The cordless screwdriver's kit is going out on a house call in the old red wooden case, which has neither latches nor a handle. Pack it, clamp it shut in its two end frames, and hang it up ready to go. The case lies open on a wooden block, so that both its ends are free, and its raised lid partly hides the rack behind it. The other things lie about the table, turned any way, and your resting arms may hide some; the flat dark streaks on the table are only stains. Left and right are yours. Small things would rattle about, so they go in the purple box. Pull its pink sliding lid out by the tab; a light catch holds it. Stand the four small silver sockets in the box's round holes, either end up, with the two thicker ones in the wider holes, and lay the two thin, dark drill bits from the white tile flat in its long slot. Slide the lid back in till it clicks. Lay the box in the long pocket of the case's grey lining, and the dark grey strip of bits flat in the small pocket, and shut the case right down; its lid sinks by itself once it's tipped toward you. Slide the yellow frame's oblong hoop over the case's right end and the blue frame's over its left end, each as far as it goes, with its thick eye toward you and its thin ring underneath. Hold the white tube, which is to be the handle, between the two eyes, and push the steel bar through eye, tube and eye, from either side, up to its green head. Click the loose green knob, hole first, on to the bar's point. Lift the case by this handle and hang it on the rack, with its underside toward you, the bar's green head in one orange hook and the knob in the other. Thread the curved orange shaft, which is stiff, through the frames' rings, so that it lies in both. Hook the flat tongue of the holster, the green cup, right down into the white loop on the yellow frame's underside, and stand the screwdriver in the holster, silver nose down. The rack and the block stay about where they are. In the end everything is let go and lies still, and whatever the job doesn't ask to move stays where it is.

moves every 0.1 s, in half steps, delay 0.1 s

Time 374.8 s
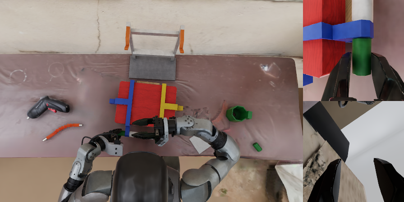C580 R484644251400500493506445417038e568657233 L468698247555574539489552415023e429665185

R522418533483498545500
R526416535483498547500
R534416536485496547500
R538416536485496547500
R546420537487498547500
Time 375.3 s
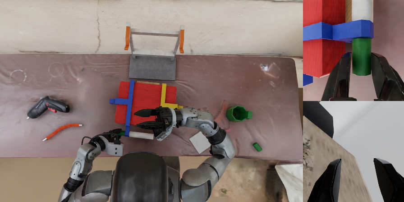C580 R489627258406467493526441424038e566659234 L468698247555574539489552415023e429665185

R550420537487498547500
R558422541487498547500
R562424539487496547500
R570428540487496547500
R574430540487498547500
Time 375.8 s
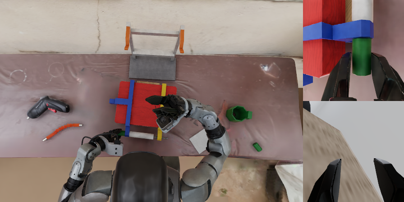C580 R500611267422437497546446430038e563660237 L468698247555574539489552415023e429665185

R578438536489498545500
R578446532490498543500
R563458524494498534500
R563462522494498532500
R565466520494498532500
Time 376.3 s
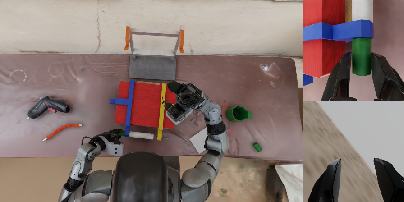C580 R515600275444417503560457433038e561660238 L468698247555574539489552415023e429665185

R565468518494498530500
R543478510497498520500
R534484506499498516500
R532486504499498516500
R534486504499498516500
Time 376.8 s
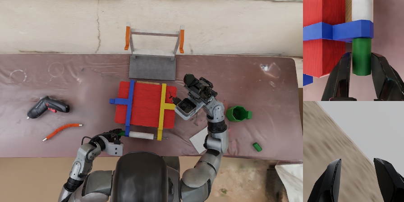C580 R525596279458409507566465434038e561660239 L468698247555574539489552415023e429665185

R530486502499498514500
R526488503499498512500
R522490503499498510500
R520492503499498510500
R518492501500498508500
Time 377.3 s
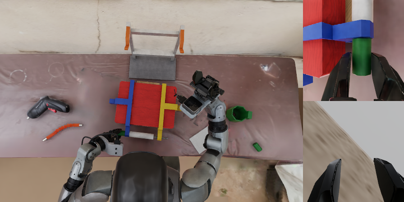C580 R531594280466406508569469434038e561660239 L468698247555574539489552415023e429665185

R518492501500498508500
R514492499500500506500
R510494497
R504494496
R502496496
